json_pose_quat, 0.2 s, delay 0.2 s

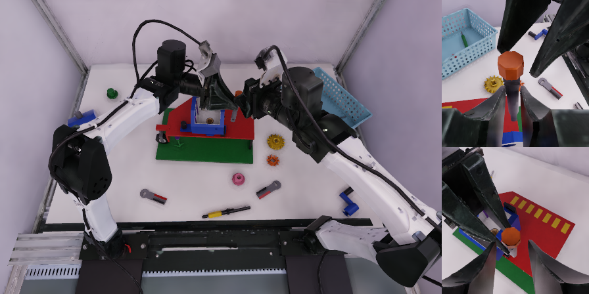R 329 -85 327, 78 55 -29, 55 -83 -9, 35. L 342 -61 283, -20 -97 -9, -98 20 5, 14. Camera -89 -10 837, 47 -2 -88, -2 -100 1
{"right": {"position": [0.329, -0.085, 0.327], "rotation": [0.205, -0.777, -0.205, -0.559], "gripper": 0.035}, "left": {"position": [0.342, -0.061, 0.283], "rotation": [0.533, 0.480, -0.562, 0.413], "gripper": 0.014}}

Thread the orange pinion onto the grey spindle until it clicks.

{"right": {"position": [0.336, -0.080, 0.335], "rotation": [0.209, -0.765, -0.204, -0.575], "gripper": 0.036}, "left": {"gripper": 0.000}}
